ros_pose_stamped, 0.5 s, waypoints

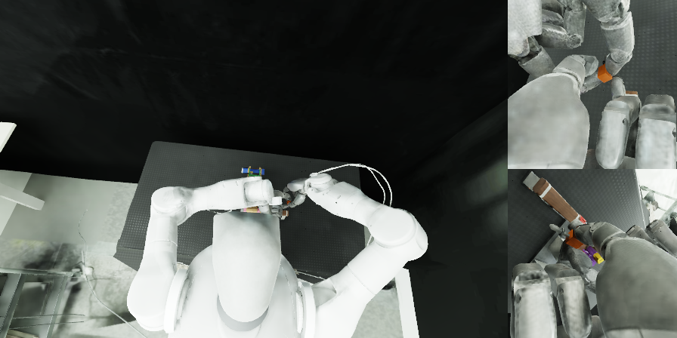R 397 -154 201, -43 19 -88, -89 -26 38, 9, tips -38 -88 191, -36 -102 191, -21 -77 97, -3 -80 91, 17 -87 79. L 397 -155 202, 19 -93 -31, -51 18 -84, 26, tips -44 83 194, -42 116 194, -20 80 100, 0 82 92, 19 85 84. Camera 52 -12 1242, 43 2 -90, 10 -99 2
right_pose: {position: {x: 0.3971, y: -0.1536, z: 0.2007}, orientation: {x: 0.759, y: -0.604, z: -0.235, w: 0.061}}
right_gripper: {position: 0.0093}
right_thumb: {thumb_x: -0.0381, thumb_y: -0.0877, thumb_z: 0.1914}
right_index: {index_x: -0.0357, index_y: -0.1022, index_z: 0.1908}
right_middle: {middle_x: -0.0213, middle_y: -0.0767, middle_z: 0.0972}
right_ring: {ring_x: -0.0029, ring_y: -0.0801, ring_z: 0.0914}
right_little: {little_x: 0.0171, little_y: -0.0867, little_z: 0.0793}
left_pose: {position: {x: 0.3972, y: -0.1550, z: 0.2020}, orientation: {x: 0.271, y: -0.762, z: 0.582, w: 0.086}}
left_gripper: {position: 0.0259}
left_thumb: {thumb_x: -0.0437, thumb_y: 0.0834, thumb_z: 0.1939}
left_index: {index_x: -0.0420, index_y: 0.1165, index_z: 0.1944}
left_middle: {middle_x: -0.0202, middle_y: 0.0796, middle_z: 0.1004}
left_ring: {ring_x: -0.0001, ring_y: 0.0819, ring_z: 0.0915}
left_little: {little_x: 0.0190, little_y: 0.0853, little_z: 0.0840}

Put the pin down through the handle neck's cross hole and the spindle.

right_pose: {position: {x: 0.3960, y: -0.1542, z: 0.2003}, orientation: {x: 0.759, y: -0.603, z: -0.236, w: 0.064}}
right_gripper: {position: 0.0000}
right_middle: {middle_x: -0.0214, middle_y: -0.0768, middle_z: 0.0970}
left_pose: {position: {x: 0.3989, y: -0.1556, z: 0.1980}, orientation: {x: 0.268, y: -0.761, z: 0.584, w: 0.088}}
left_gripper: {position: 0.0100}
left_thumb: {thumb_x: -0.0408, thumb_y: 0.0897, thumb_z: 0.1904}
left_index: {index_x: -0.0395, index_y: 0.1081, index_z: 0.1909}
left_ring: {ring_x: 0.0000, ring_y: 0.0819, ring_z: 0.0916}
left_little: {little_x: 0.0189, little_y: 0.0854, little_z: 0.0839}
